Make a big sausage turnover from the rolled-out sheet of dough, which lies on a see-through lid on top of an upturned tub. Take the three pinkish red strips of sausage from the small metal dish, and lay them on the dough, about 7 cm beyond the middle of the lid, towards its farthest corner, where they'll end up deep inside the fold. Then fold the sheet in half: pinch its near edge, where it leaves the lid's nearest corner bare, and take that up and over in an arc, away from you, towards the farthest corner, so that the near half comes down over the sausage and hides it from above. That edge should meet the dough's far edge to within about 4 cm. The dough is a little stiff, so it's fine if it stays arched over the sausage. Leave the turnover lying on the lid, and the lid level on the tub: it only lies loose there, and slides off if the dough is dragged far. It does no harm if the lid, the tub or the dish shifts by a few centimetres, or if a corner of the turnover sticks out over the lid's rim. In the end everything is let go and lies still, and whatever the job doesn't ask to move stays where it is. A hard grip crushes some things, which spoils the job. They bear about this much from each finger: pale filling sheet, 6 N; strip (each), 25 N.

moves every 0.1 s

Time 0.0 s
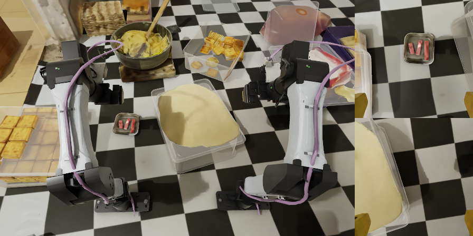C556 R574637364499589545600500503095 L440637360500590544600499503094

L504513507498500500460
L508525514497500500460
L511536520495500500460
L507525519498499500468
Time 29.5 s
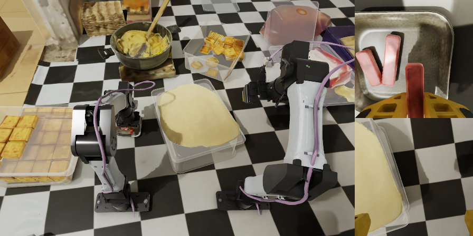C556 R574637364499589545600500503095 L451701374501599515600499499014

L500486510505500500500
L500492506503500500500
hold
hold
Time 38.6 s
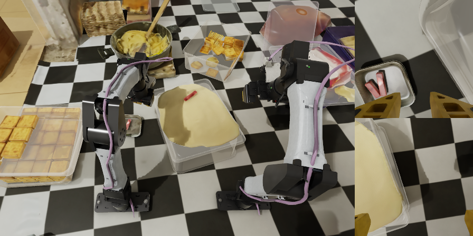C556 R574637364499589545600500503095 L467679388504599515596500473028

L475482498508501497500
L476485498508502497500
L472490496507502497500
L478486499508502497500
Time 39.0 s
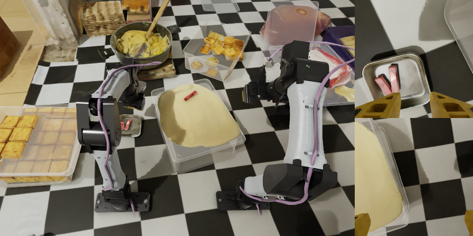C556 R574637364499589545600500503095 L456685386504599513597499477028

L480490501508501497500
L484495502509502497500
L482500502508501497500
L486495503508501498500
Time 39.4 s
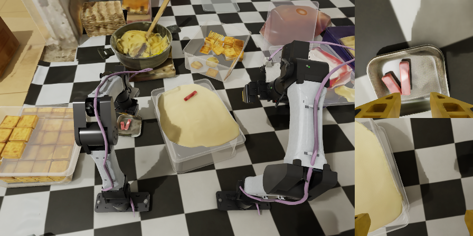C556 R574637364499589545600500503095 L449693384504599511598499479028

L491493507509501498500
L497494509509502498500
L499497507507502498500
L499496507507501498500
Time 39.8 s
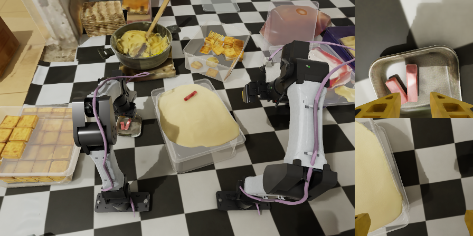C556 R574637364499589545600500503095 L446697384503599513598500479028

L499495507506501498500
L499494506505501498500
L499493506505501498500
L499492506505501498500
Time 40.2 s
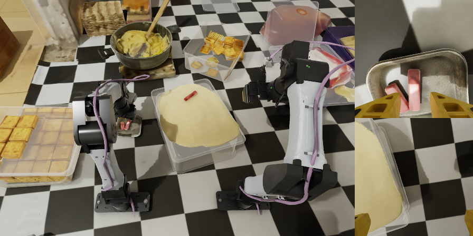C556 R574637364499589545600500503095 L446701384503599514598500480028

L500492505504501498500
L500492505504501498500
L500490505504501498500
L500487504504501498500
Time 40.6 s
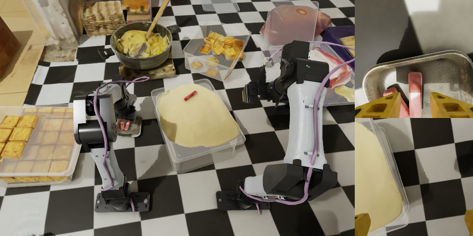C556 R574637364499589545600500503095 L445703384503599514598500481028

L500485505505501498500
L501484505505501498500
L501484504504502498500
L501483504504502498500
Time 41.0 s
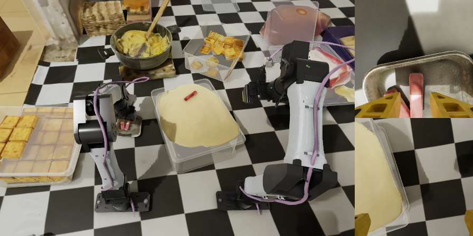C556 R574637364499589545600500503095 L445704384503599514598500481028

L501483504504501498500
L502483504504501499500
L502484505504501499500
L501487505504501500500
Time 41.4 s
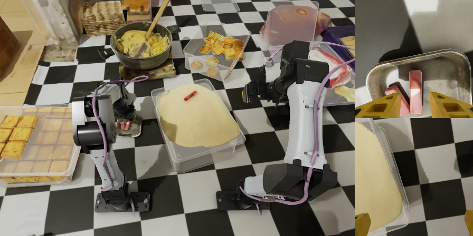C556 R574637364499589545600500503095 L445702384505599516598499480028

L501492504
L500498501
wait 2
L501505499
L502509499
L502512498
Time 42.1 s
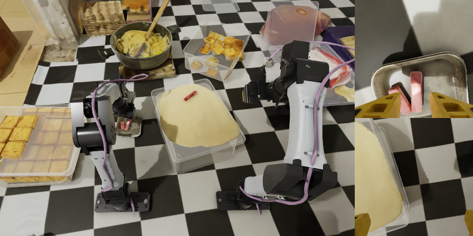C556 R574637364499589545600500503095 L445700385505598519598499479028

L501514496
L501517494499500500500
L502518494
L502516495
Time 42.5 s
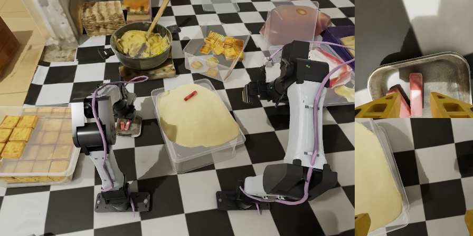C556 R574637364499589545600500503095 L445702385505598519598499479028

L501514496
L501512496
L501511496
L501511495
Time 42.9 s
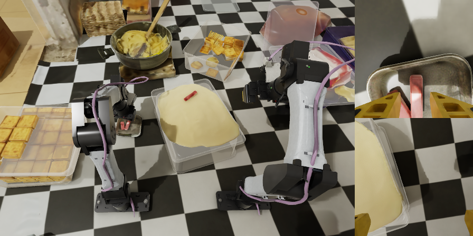C556 R574637364499589545600500503095 L445702385504598520598500479028

L501511495
L501511494
L501509495
L501506498
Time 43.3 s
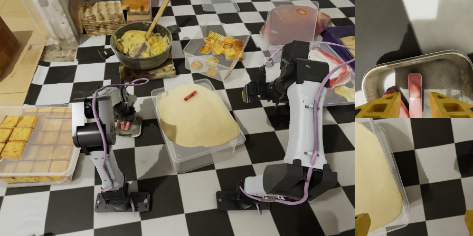C556 R574637364499589545600500503095 L445704384505598519598499479028

L500504499
L500504499
L500504499
L500504498
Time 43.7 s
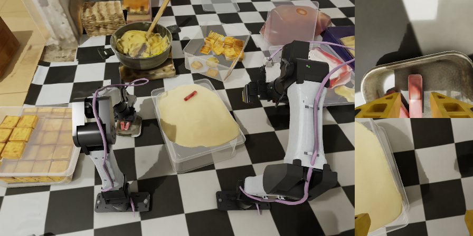C556 R574637364499589545600500503095 L445705384505598519598499479028

L500502499
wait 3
L501503500
L501506500
L501509499
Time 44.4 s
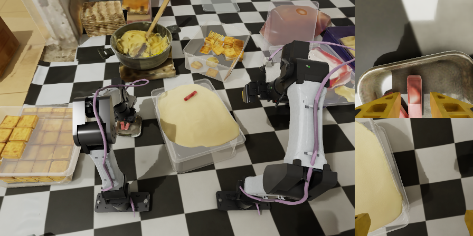C556 R574637364499589545600500503095 L445705384505598518598499479028

L501510499
L501510500
L501509502
L501505502
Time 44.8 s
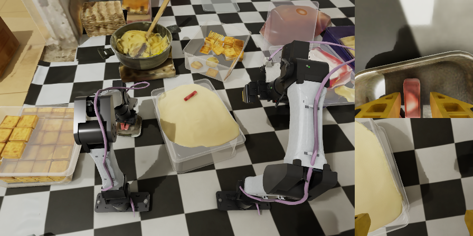C556 R574637364499589545600500503095 L446709383505598518598499479028

L500503502
L499502500
L499502500
L499502500
L499502500
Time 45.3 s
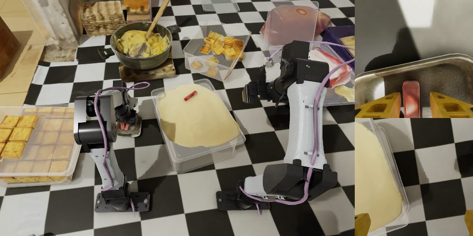C556 R574637364499589545600500503095 L446709384505598519598499479028

L499502499
L499502499
L499502499
L500501498
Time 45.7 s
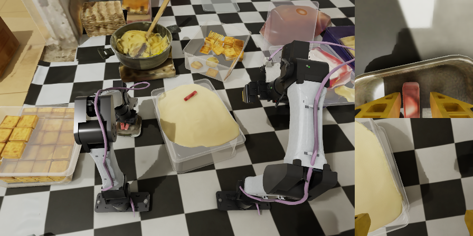C556 R574637364499589545600500503095 L446709384505598519598499479028

L500501498
L499501498
L500501498
L500501498499501500495
L500501498499501500495
L500501498499501500495
L501501498499501500495
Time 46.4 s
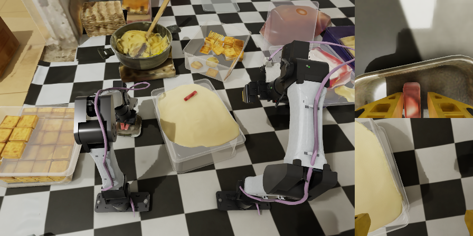C556 R574637364499589545600500503095 L446709384504598519598500479023

L501500499499501500495
L500499499499501500495
L500499499499501500495
L500499500499500500495
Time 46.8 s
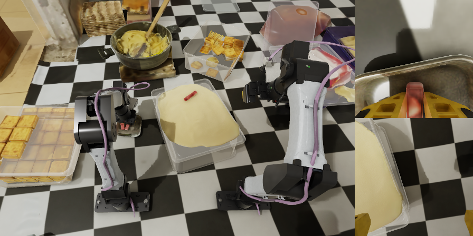C556 R574637364499589545600500503095 L446710384504598519598500479015

L501499500500500500495
L500499501500500500495
L500499501500500500495
L500499501500500500495
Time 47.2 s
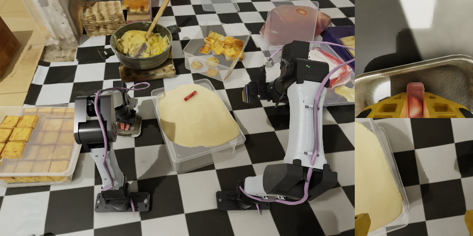C556 R574637364499589545600500503095 L446710384504598519598500479014

L500476501500500500508
L500453501
L500455503
L500462506505500500500
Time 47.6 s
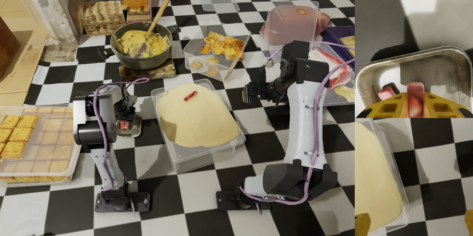C556 R574637364499589545600500503095 L446703383505599514598498479014

L500476503505500500500
L500483503504500500500
L500484506505500500500
L500484509506500500500
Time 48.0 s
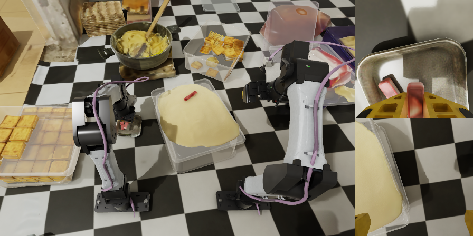C556 R574637364499589545600500503095 L446702381505599512598498479014

L500484509507500500500
L500486509506500500500
L500492506504500500500
L500498505
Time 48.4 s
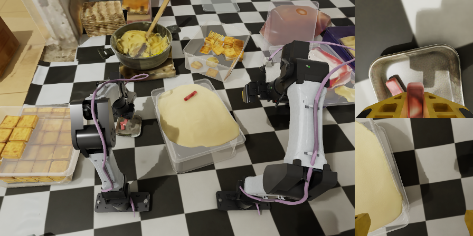C556 R574637364499589545600500503095 L446698383504598517598499479014

L500502502
L500502501
L500502501
L500502500
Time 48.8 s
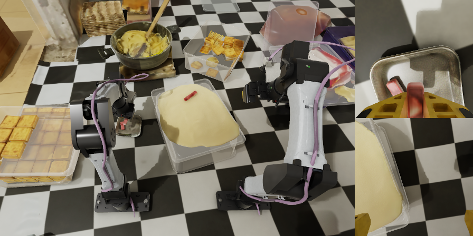C556 R574637364499589545600500503095 L446697384504598518598499479014

L500502500
L500502500
L500502500
L501502500
L500502500
L500502500
L502479500501502499500
L505456500502503499500
L514437501504504499500
L523428497504505498500
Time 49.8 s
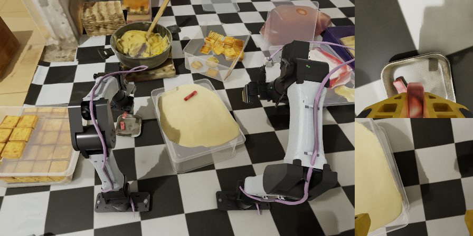C556 R574637364499589545600500503095 L446689387505598521598500478014

L539435493503506498500
L550446490501505498500
L551466488499503498500
L546478489
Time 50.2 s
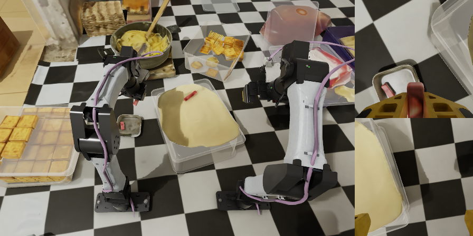C556 R574637364499589545600500503095 L464668389510595528594500467014

L538485492498498499500
L523491495498497500500
L524496498499497501500
L528500500498497501500
